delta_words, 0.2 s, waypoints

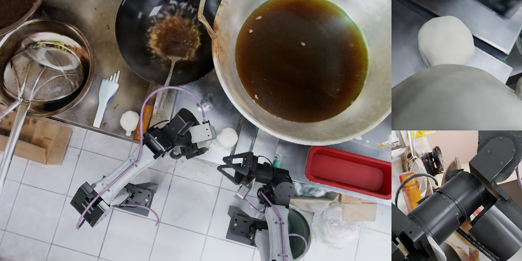R 85 1063 30, -97 -6 23, 12 -96 25, 89. L 21 1195 120, 62 79 4, 23 -13 -96, 74. Camera 1384, 0 99 12, 100 0 0

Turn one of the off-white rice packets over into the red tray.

R near 4 tipaway 12 tipright 3 open 1 L right 13 up 47 near 5 tipnear 1 cw 1 tipright 17 close 2
